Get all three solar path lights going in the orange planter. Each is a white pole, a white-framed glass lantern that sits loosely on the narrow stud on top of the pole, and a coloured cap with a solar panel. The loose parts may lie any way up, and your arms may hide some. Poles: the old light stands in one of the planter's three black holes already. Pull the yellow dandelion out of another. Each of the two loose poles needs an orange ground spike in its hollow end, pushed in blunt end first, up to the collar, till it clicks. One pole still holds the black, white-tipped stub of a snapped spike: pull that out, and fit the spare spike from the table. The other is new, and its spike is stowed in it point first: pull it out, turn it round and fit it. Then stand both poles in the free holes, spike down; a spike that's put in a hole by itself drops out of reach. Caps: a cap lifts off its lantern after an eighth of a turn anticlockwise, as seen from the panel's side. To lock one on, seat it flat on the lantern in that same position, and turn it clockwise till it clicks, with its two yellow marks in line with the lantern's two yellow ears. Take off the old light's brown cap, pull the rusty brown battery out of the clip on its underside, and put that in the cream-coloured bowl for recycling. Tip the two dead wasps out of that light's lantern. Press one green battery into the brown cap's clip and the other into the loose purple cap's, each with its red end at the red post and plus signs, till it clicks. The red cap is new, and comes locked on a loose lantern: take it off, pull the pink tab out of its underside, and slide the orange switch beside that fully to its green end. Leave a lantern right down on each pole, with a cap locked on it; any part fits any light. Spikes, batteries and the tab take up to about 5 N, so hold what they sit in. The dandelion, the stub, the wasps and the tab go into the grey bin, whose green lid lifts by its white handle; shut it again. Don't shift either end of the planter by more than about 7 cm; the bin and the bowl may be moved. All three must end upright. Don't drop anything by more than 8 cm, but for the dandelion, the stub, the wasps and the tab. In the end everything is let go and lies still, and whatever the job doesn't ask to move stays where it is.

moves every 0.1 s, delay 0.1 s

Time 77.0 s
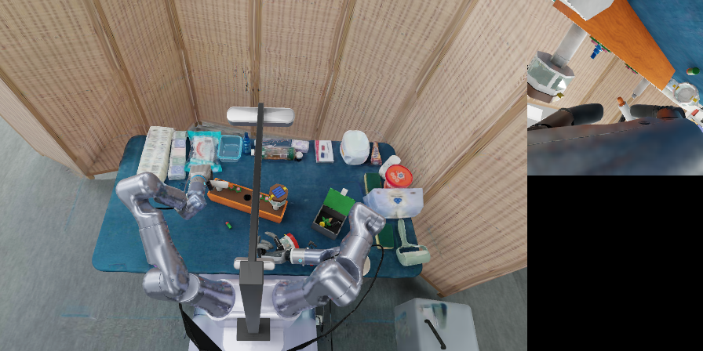C559 R505804362469511595427561469028e587729346 L453786408538592497482510598025e425682347

L533499487496509506490
L529500487496508505490e517497501
L527500484496509505490e516497500
L529499482496509505490
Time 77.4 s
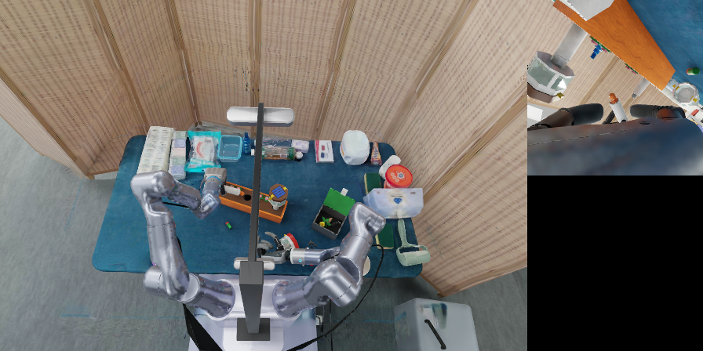C559 R505804362469511595427561469028e587729346 L465786402529595487494516599025e434680348

L524500485497507504490
L523501483497507504490
L523502480496509506490
L525504477496510505490
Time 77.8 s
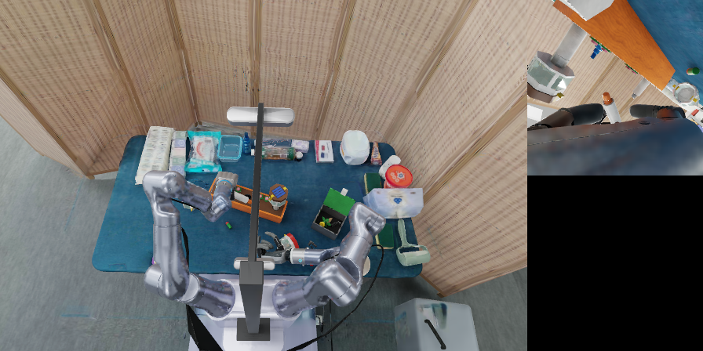C559 R505804362469511595427561469028e587729346 L475786395520596479503521598025e442678347

L522506478496509505490
L517507478497508505490
L516507480498507504490
L511507482498506504490
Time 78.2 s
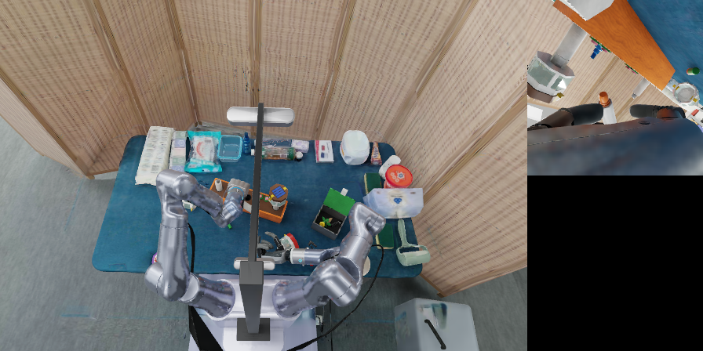C559 R505804362469511595427561469028e587729346 L483788387510596473514526596025e450677346

L509507484498505504490
L504504491499503503490
L504503493499503502490
L504503493499503502490
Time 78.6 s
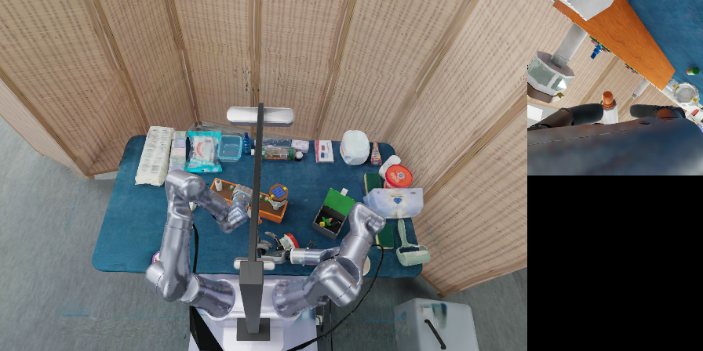C559 R505804362469511595427561469028e587729346 L487790381504595470519529594025e454678346

L504503494
L503502495
L503502495499501501490
L502502496
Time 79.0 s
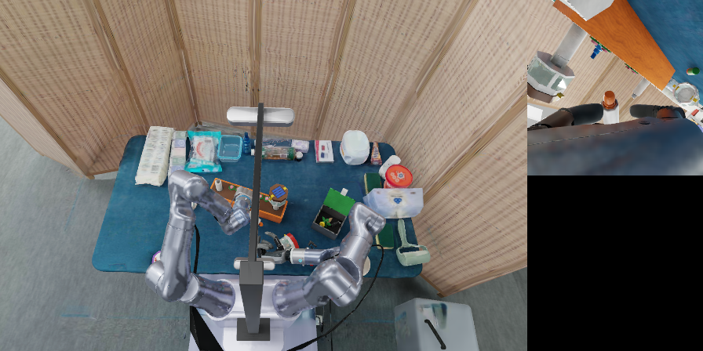C559 R505804362469511595427561469028e587729346 L488791379502595469520530593025e456679346

L503501496499501501490
L503501495500502501490
L504502494500502501490
L503503494499502502490
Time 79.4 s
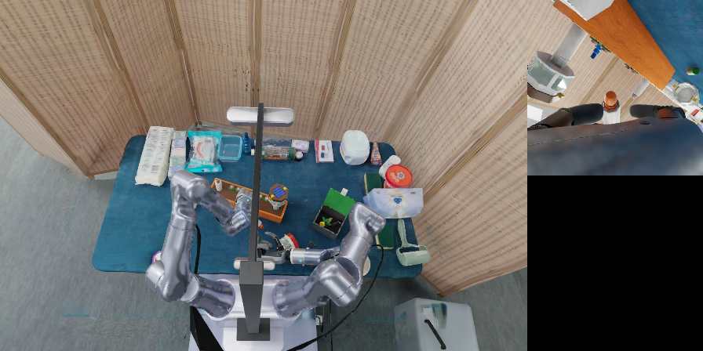C559 R505804362469511595427561469028e587729346 L489792378501595468522531593025e457679346

L502502496
hold
hold
hold
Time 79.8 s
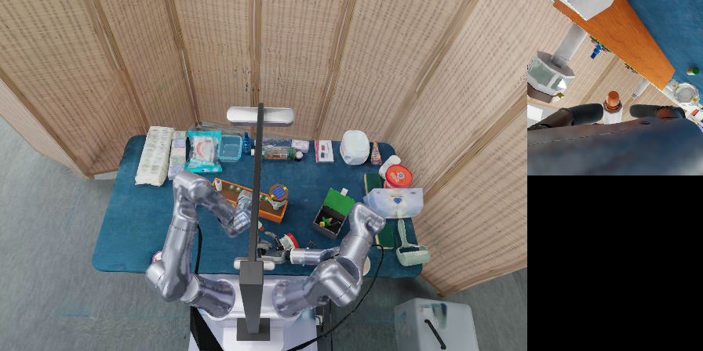C559 R505804362469511595427561469028e587729347 L490793376498594467523532592025e459679345

R501500505499499502500
R501499510498497504500
R500499510500497503500
R498499507500497502500
R498500505
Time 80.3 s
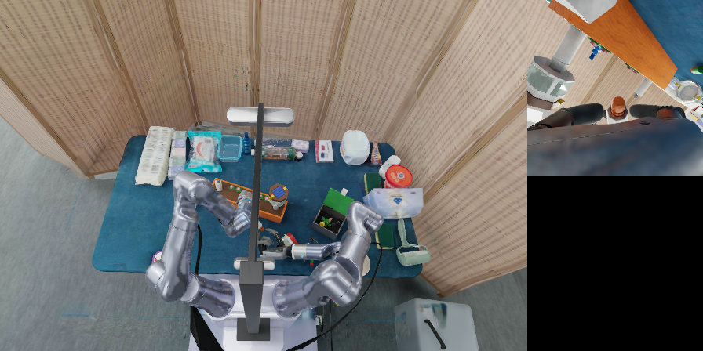C559 R506804366467512594425557466028e585728348 L490793376498594467523532592025e459679345

R498500505
R498501504
R497501504
R497500505
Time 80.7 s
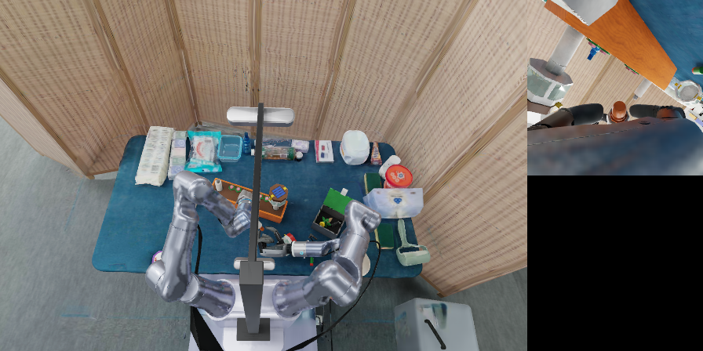C559 R505804368466512593426557465028e583728349 L490793376498594467523532592025e459679345

R497500505
R498500503
hold
hold
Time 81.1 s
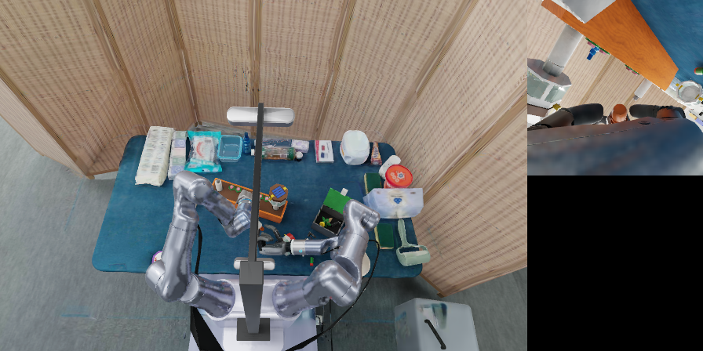C559 R505804369466512593426557465028e583728349 L490793376498594467523532592025e459679345

hold
R499500499500500500470
R499500500500500500470
R499500500500500500490
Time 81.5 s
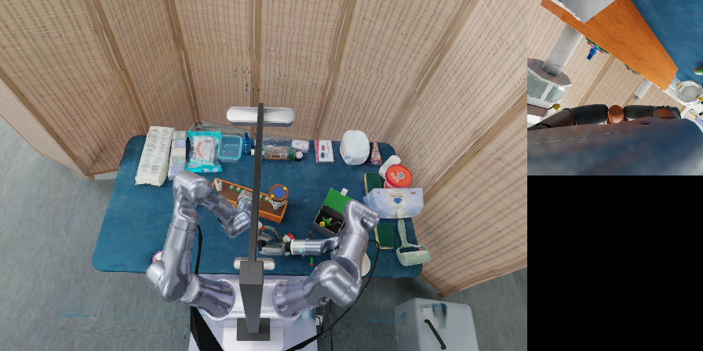C559 R505804370466512593426557465015e582728349 L490793376498595467523532592025e459679345

R499500499500500500490
R499500499500500500490
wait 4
R505505497
R510510494
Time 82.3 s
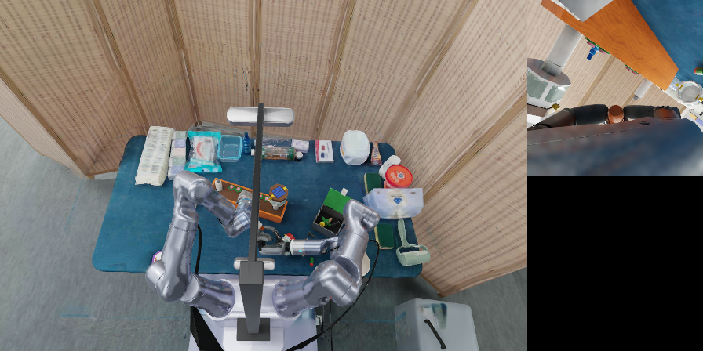C559 R504804369466512593425557465015e583729349 L490793376498594467523532592025e459679345

R519519489
R526526487 L498499502
R519519490
R508510495495503501490
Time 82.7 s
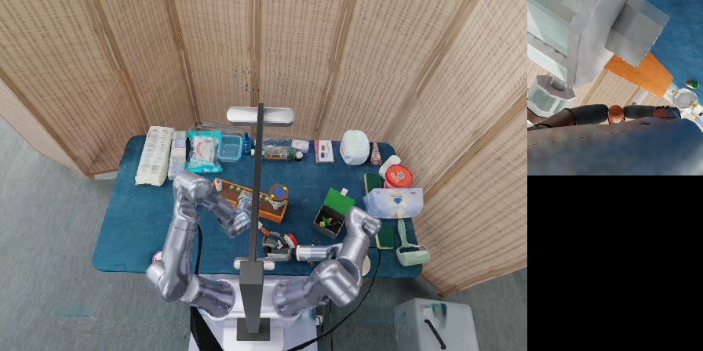C559 R511811366466512593425557465015e585734346 L490793376498594467523532592025e459679345

R501508498490507503490
R495505502487509504490 L499489492498498501490
R489500505485510505490 L500478484495496503490
R488497506487508505490 L505471480494495502490
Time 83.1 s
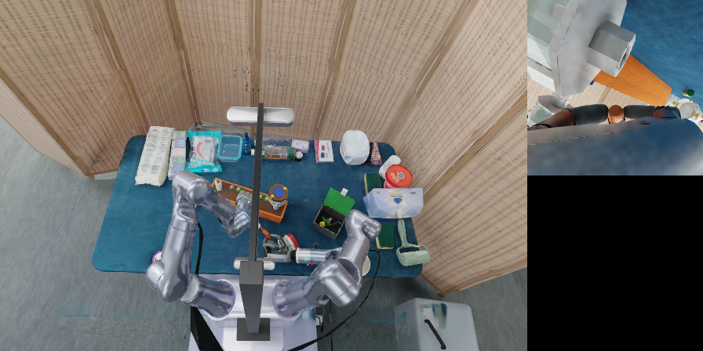C559 R511814365474525593420548465015e585736344 L488790374496594465520535591025e459676343

R490498504489507503490 L507469480494494501490
R492500504490507502490 L505469480495494502490
R495500503494504502490 L505480488497496501490
R495500504494504502490 L504480488497496501490
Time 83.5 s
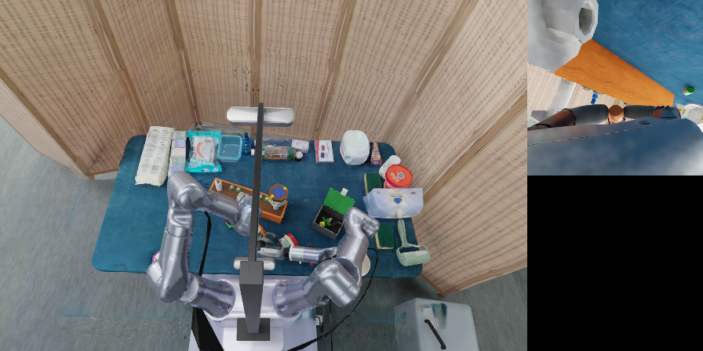C559 R507813367482538591414538466015e584735346 L489779366495590457512544589025e457669337

R493500504492505502490 L501474482495494502490
R491499504491506503490 L504469479494494502490
R495501503494504502490 L505479487496496501490
R493502504491506502490 L504479487497496501490
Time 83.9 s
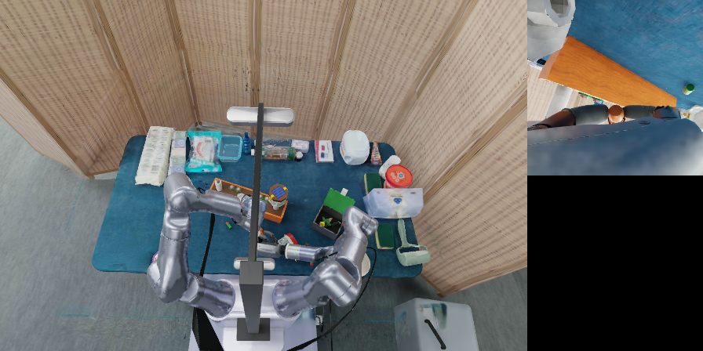C559 R504813368486547587411532468015e583735346 L488771359495587450504550587025e455665333

R489504505486509504490 L502475482495495503490
R485504506485510505490 L503482489497497501490e499499499
R486506506485510504490 L503494497
R486508506484510505490
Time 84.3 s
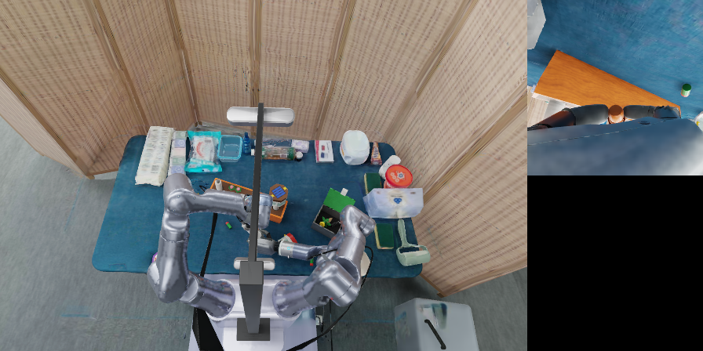C559 R499815370493563578405521475015e581736347 L489763354495584446498554584025e455664332

R486509506484510505490
R487511507485510504490
R487511508485510504490
R487512508485510504490
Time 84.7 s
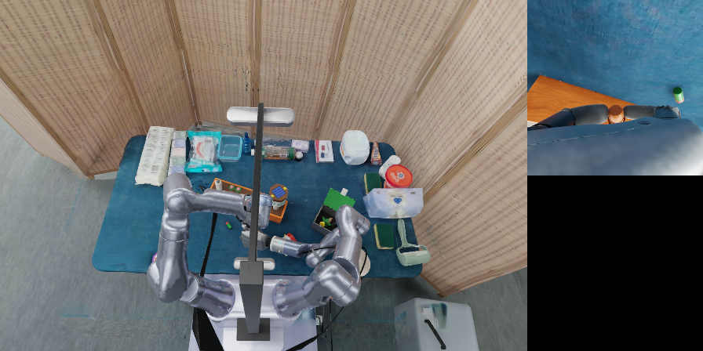C559 R493819372498579561401509486015e577738348 L489763354496584446498554584025e454664332

R487511508485510504490
R489512506488508504490
R491513506490507503490
R496509503494504501490
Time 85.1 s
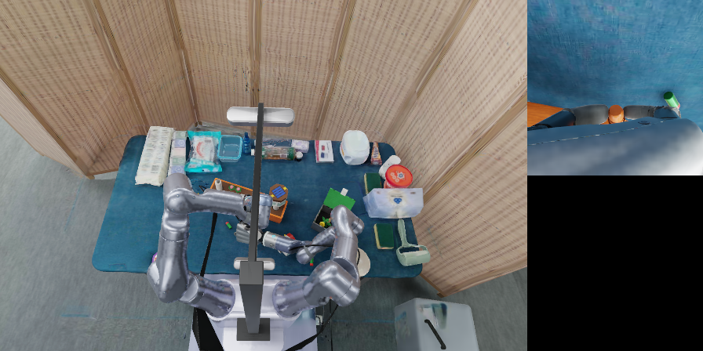C559 R489823374500589546400501497015e574740349 L489763354496584446498554584025e454664332

R499507502
R500510501
R501508501
R502507501
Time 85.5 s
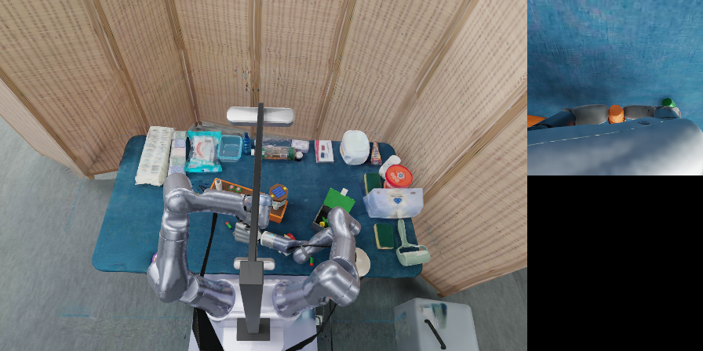C559 R487826375500591541400500500015e572743348 L489763354496584446498554584025e454664332

R502507501
R502508501
R502508501
R502508501
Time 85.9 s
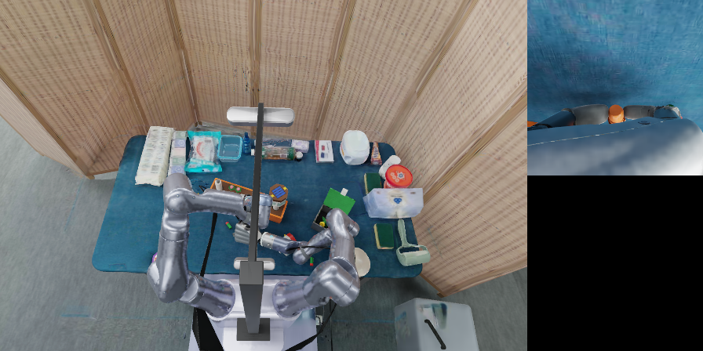C559 R487829375500591541400500500015e571745347 L489763354496584446498554584025e454664332

R502507501
R502505501
R502502501
R502501501
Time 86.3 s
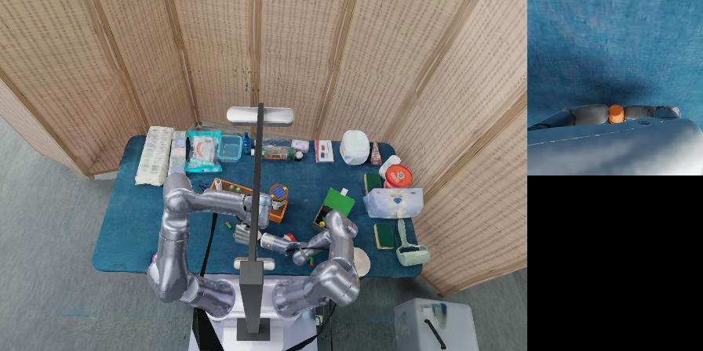C559 R487831375500591541400500500015e570746347 L489763354496584446498554584025e454664332

R502501501
hold
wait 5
R500500500500500500521
R500500500500500500521
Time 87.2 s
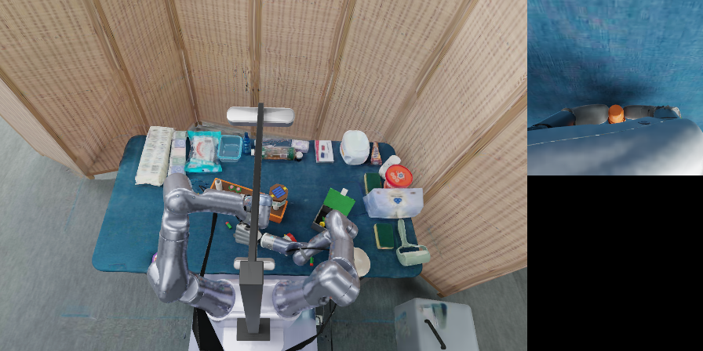C559 R487832375500591541400500500015e570746347 L489763354496584446498554584025e454664332

R500500500500500500514
R500500500500500500505
hold
hold
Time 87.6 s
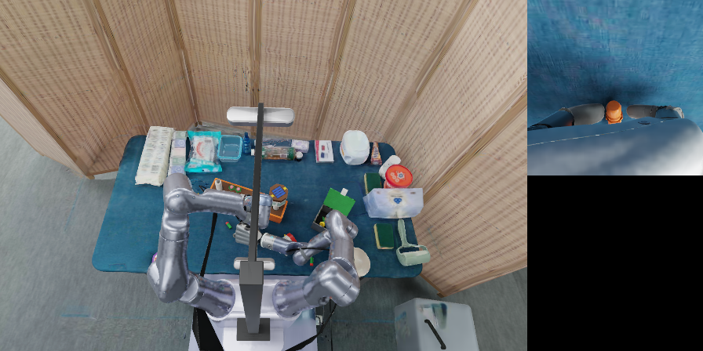C559 R487832375500591541400500500024e570746347 L489763354496584446498554584025e454664332

hold
R500500505496500500500
R500501509492500500500
R501500513492500499500
R500500511493500499500
R500499509494499500500
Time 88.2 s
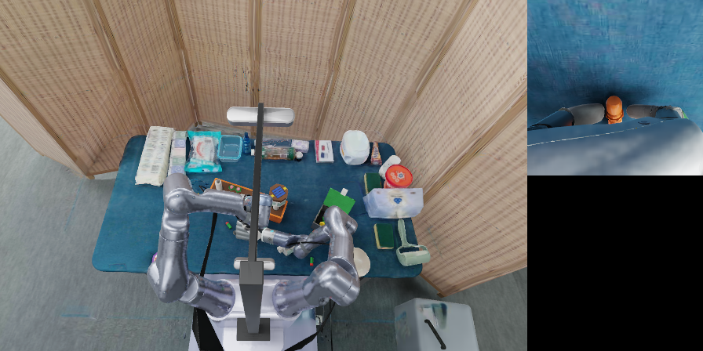C559 R487832378500595530400500502024e569742350 L489763354496584446498554584025e454664332

R500500508495499500500
R501501508496499499500
R501501507495499499500
R501500507496499499500
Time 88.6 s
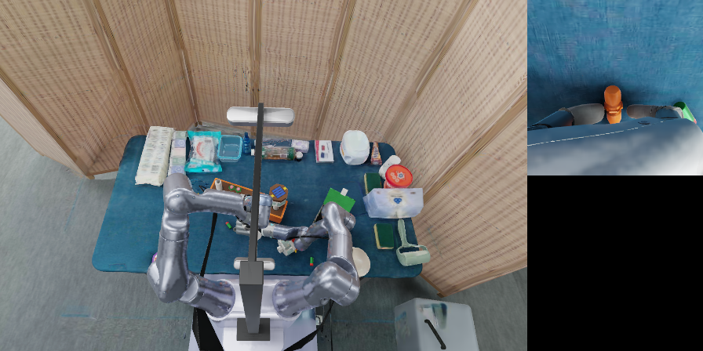C559 R487832380499598521400499501024e567738352 L489763354496584446498554584025e454664332

R501500508496499499500
R501501504
R501500503
hold
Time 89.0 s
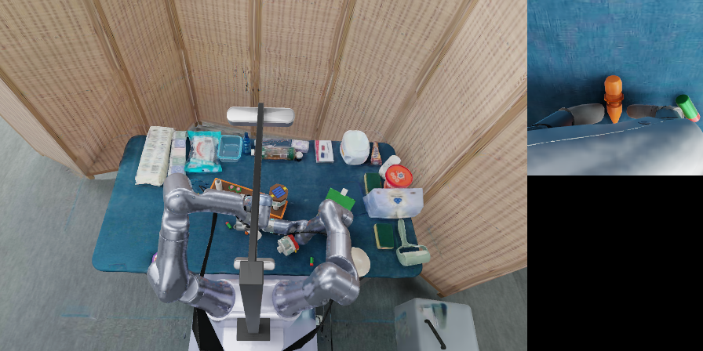C559 R487832383499599516400499501024e565736353 L489763354496584446498554584025e454664332

hold
hold
R500500500500500499472
R500500500500500499472
R499500500500500500489
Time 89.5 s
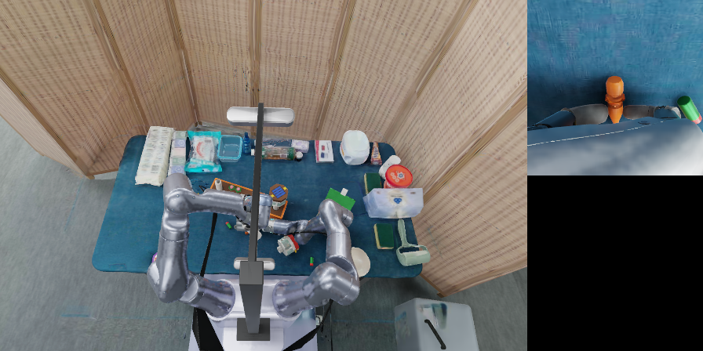C559 R488832383500599516400500501015e564736353 L489763354496584446498554584025e454664332

R499500500500500500489
R499500500500500500489
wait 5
R500487500
R500475500
R503467497495507501490
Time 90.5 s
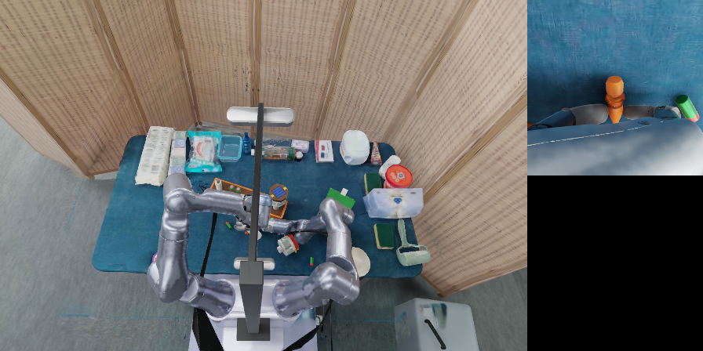C559 R488831382501599516400501500015e565734354 L489763354496584446498554584025e454664332

R506466493490513501490
R508469490487516501490
R508472490487517501490
R508478489487517501490 L492493504
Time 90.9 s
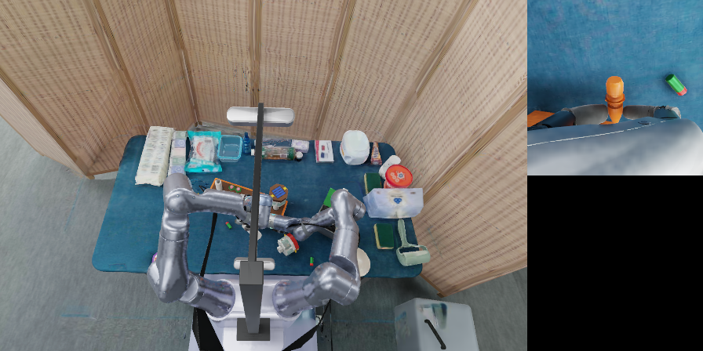C559 R490817380502600504402501517015e571722355 L489763354496584446498554584025e453664332

R508481490487517501490 L484486507500502499490
R508488492489515500490 L477481510500502498490
R507494493491513500490 L475479511500503497490
R507497494492511500490 L476480511500502497490
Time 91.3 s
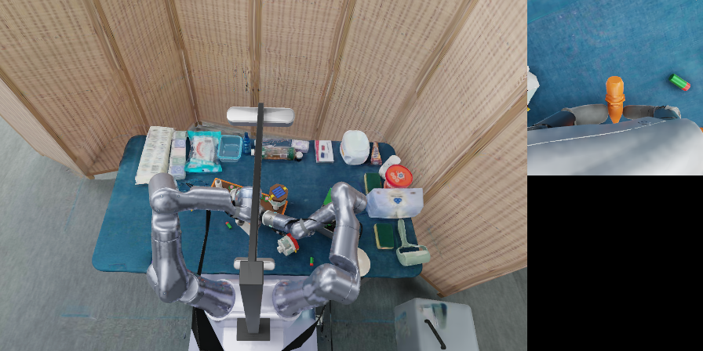C559 R492810376500599488407505536015e569713356 L483758356495584446501555584025e447662331

R507498494492512500490 L478495516500502497490
R507499493491513500490 L479509521501502497490
R506500494493510500490 L483511517
R506499495493510500490 L489518515500501499490
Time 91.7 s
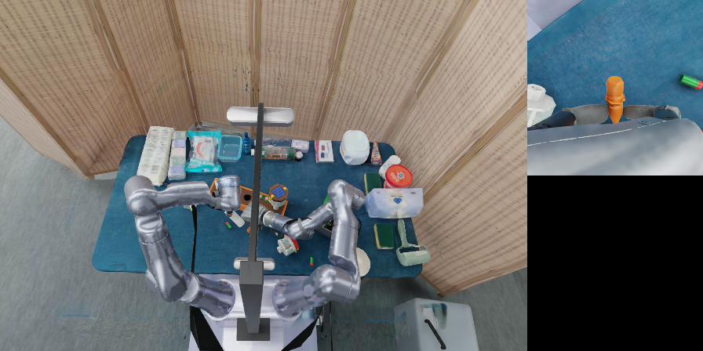C559 R495810373497597475415511552015e566709357 L473756364496584446507554584025e435661329

R506498493491513500490 L494527517
R505498494493510500490 L495525512
R506499494492511500490 L498526510e502513518
R507499493490514500490 L501531512501500499490e504516521
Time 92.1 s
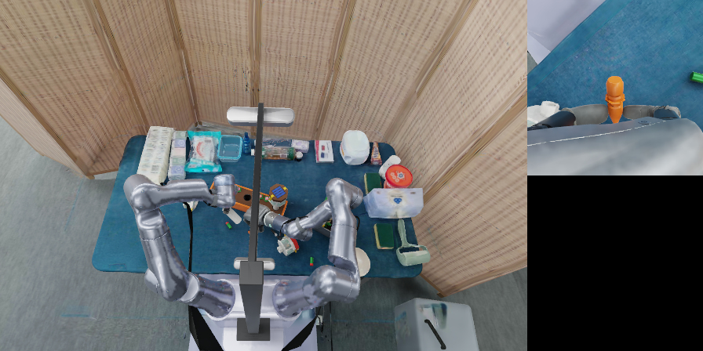C559 R497810370492593465424518563015e564706357 L471764370496585447508553584025e434664333

R505499495493510500490 L502522506
R505499495493510500490 L507519500
R507499493490514500490 L513524501500499501490
R508499491489516500490 L517524497
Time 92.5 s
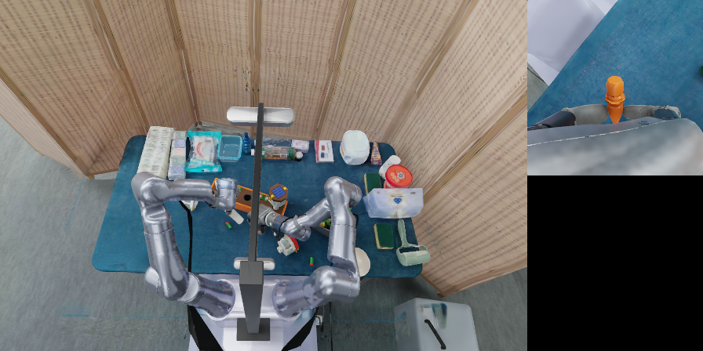C559 R500809368485588455436526572015e562703357 L473774372498585448507552585025e437669339

R508499490488516500490 L519520495500499502490
R509499490488516500490 L518516494
R508499491488516500490 L516514493500500502490
R508498490488516500490 L513511494
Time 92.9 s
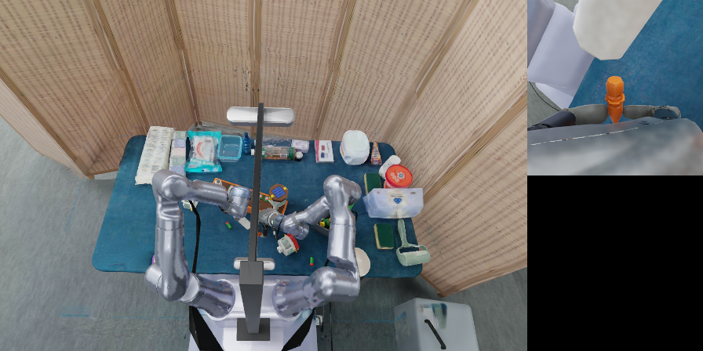C559 R503809364474579445454539579015e561698356 L480781370498585448505552585025e447674344

R508496491489516500490 L512510495500499502490
R508495492489515500490 L510508497
R508495493490514500490 L508507497
R505497497494509500490 L504504499
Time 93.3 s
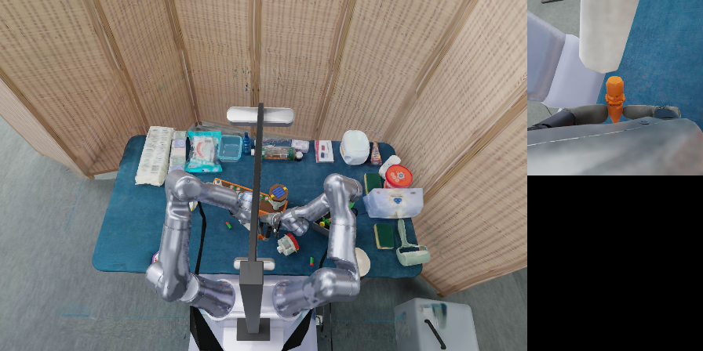C559 R506808359461570440471553580015e560693355 L485785368497585448503552585025e453676345

R504498498496506500490 L503503499
R504497497495507500490 L504503499501499500490
R504498499497505499490 L503503499
R504498499497505500490 L502503499e503506503
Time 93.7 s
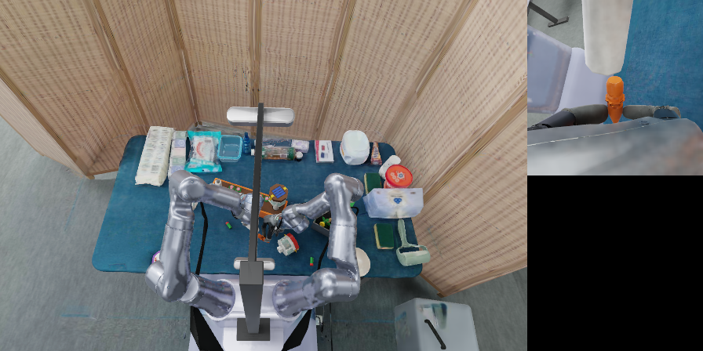C559 R507807358455565439479558578015e559690353 L487786368498585448502552585025e455677345

R505497497495507500490 L503504498e504507504
R506497497494508500490 L506505497
R505497497495508500490 L506504498500500501490
R503498499497505500490 L504502499
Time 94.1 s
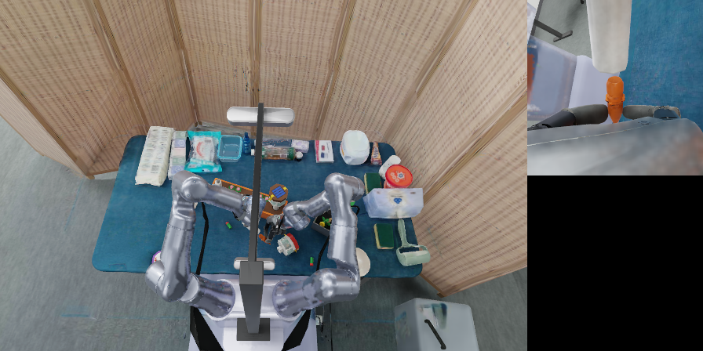C559 R509806356449561439486564576015e559688353 L488787367497585448502552585025e457679346

L502501499
hold
R502500501
hold
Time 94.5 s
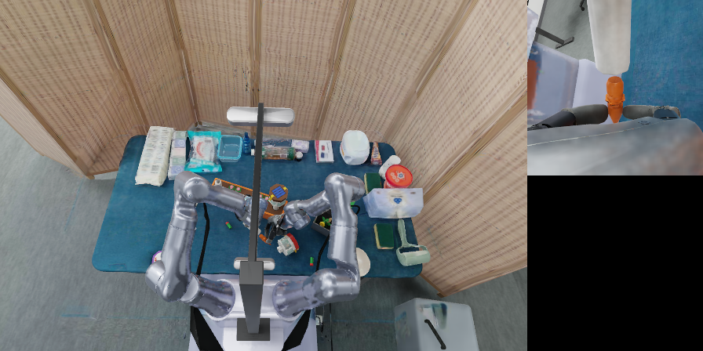C559 R509805356447560440488565575015e559687352 L489788367497586448502552586025e458679346

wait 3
R499498501
R497496501
R495495502499501501490
R495495503
R496495503
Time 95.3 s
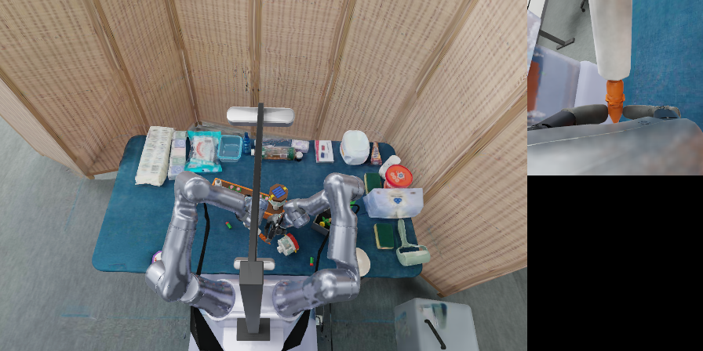C559 R508804356447559439488566574015e558685351 L489788367497586448502552586025e458679346

R495495503
R494495504
R493494505
R490492506
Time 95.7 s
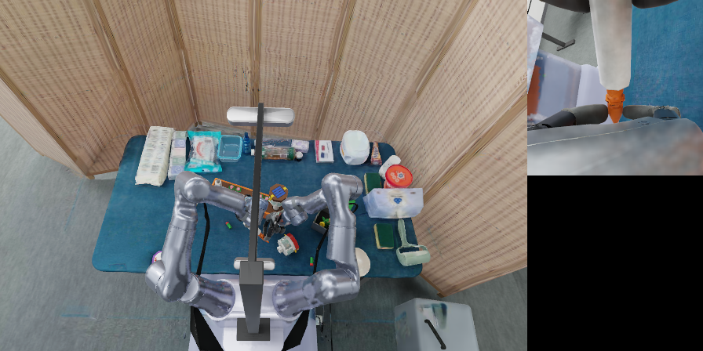C559 R507802357447559439488566574015e556684351 L489788367497586448502552586025e458679346

R486489508
R487491507
R495497502
R497499501
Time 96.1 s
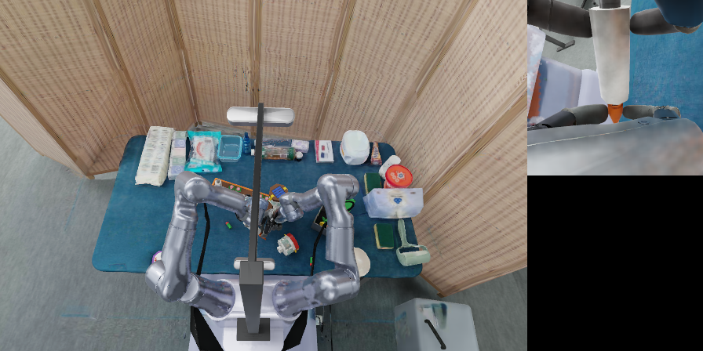C559 R504800359447559439489566574015e553681349 L489788367497586449501552586025e458679346

R497499501
R497498501
R497498501
R497499501
R497499501
R497498501
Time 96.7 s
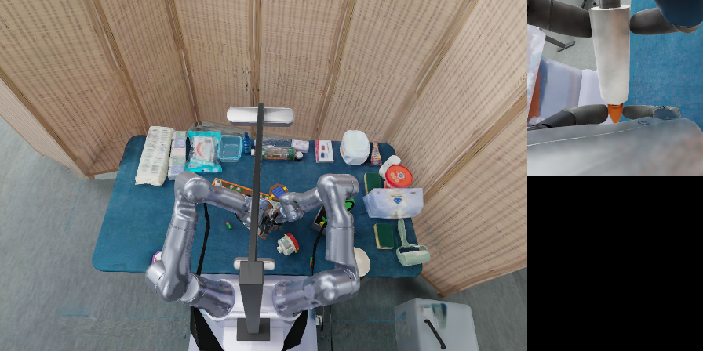C559 R504800359447559440489566574015e553681349 L489788367497586448502552586025e458679346

R497498501
R497498501
R497498501
R497498501
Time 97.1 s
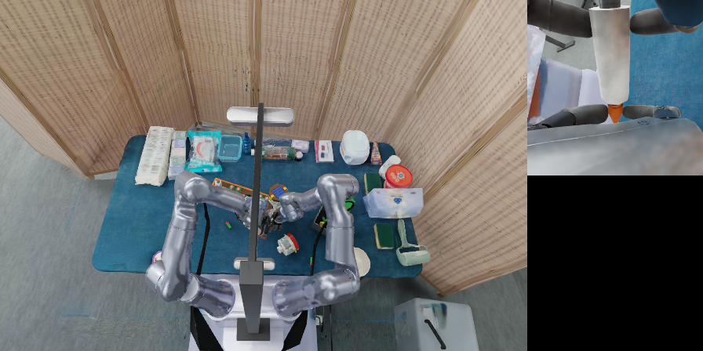C559 R504800359447559440489566574015e553681349 L489788367497586448502552586025e458679346

R497499501500500501521
R497499501500500501521
R497499501500500501515
R499500501500500500505 L499499502
hold
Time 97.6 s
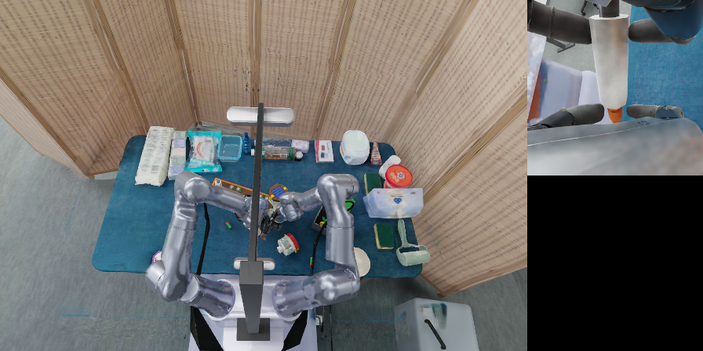C559 R503799359446559440489566574024e553681349 L489788367497585448502552585025e458679346

hold
hold
R503495502 L491500511504503500490
R506489506 L483502521508507500490
